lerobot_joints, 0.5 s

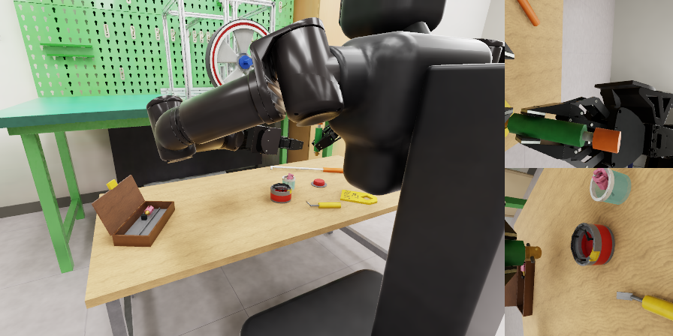R joints -90 -80 96 -139 103 -36 -14, 355 -114 -105, 25 71 -66, -94 34 0, 22. L joints -62 43 -82 -97 63 3 -44, 412 -57 -112, -16 -97 -19, -99 15 7, 40. Camera -348 493 120, 85 -42 -33, -44 -90 0
{"right_j1.pos": -89.9, "right_j2.pos": -80.2, "right_j3.pos": 95.8, "right_j4.pos": -138.5, "right_j5.pos": 103.2, "right_j6.pos": -36.0, "right_j7.pos": -14.3, "right_grip.pos": 20, "left_j1.pos": -61.5, "left_j2.pos": 43.0, "left_j3.pos": -82.0, "left_j4.pos": -97.2, "left_j5.pos": 63.2, "left_j6.pos": 2.8, "left_j7.pos": -44.4, "left_grip.pos": 36}

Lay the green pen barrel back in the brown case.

{"right_j1.pos": -89.9, "right_j2.pos": -80.3, "right_j3.pos": 95.8, "right_j4.pos": -138.5, "right_j5.pos": 103.2, "right_j6.pos": -36.0, "right_j7.pos": -14.5, "right_grip.pos": 8, "left_j1.pos": -53.9, "left_j2.pos": 40.2, "left_j3.pos": -77.7, "left_j4.pos": -90.4, "left_j5.pos": 68.6, "left_j6.pos": -13.6, "left_j7.pos": -61.7, "left_grip.pos": 36}
